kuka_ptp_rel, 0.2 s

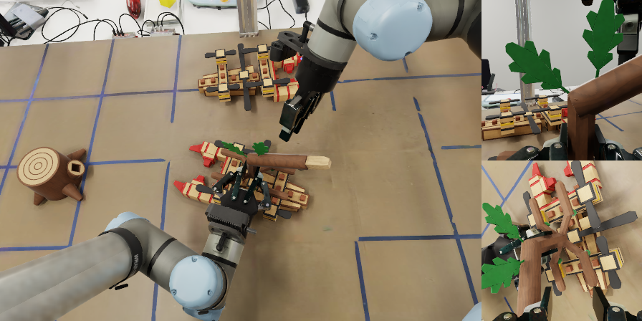R joints 96 -71 84 -81 -69 -48, 498 -88 225, -38 33 -86, 66 -56 -50, 42. L joints -122 -108 -132 -120 -102 -179, 457 -6 149, 94 -34 0, -34 -94 -1, 25. Camera 181 -18 786, 41 5 -91, -2 -100 -7

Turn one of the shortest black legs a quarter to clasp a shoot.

R: GRIP(41.7)
L: PTP_REL {A1 -0.02, A2 -0.24, A3 -0.10, A4 0.48, A5 0.00, A6 -0.04}
L: GRIP(0.0)
